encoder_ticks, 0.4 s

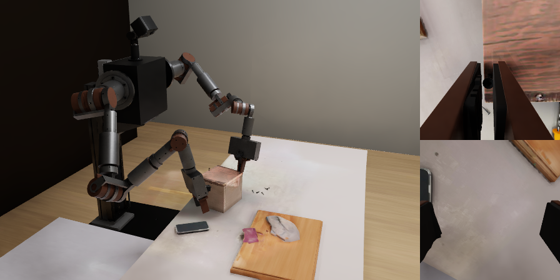R joints -78 53 103 -119 41 116 -20, 459 -438 183, 28 3 -96, 63 -76 16, 72. L joints -144 -104 144 -53 -46 84 43, 498 -25 167, -7 -25 -97, -96 29 0, 7. Camera 940 -1679 936, -32 88 -34, 94 34 0
1157,2656,3218,691,2518,3363,1825,72,414,865,3689,1451,1521,3002,2541,7

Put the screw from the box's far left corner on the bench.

1157,2656,3218,691,2518,3363,1825,72,395,870,3683,1421,1509,3034,2525,0
